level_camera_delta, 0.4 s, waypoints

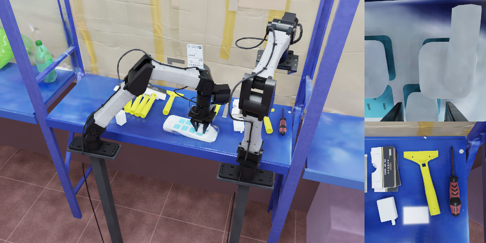R 347 675 1095, 12 88 47, 97 0 -25, 98. L 75 941 1053, -4 100 0, 93 4 -37, 31. Camera 979, 0 65 76, 100 0 0

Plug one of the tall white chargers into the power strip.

L485446507501500497525
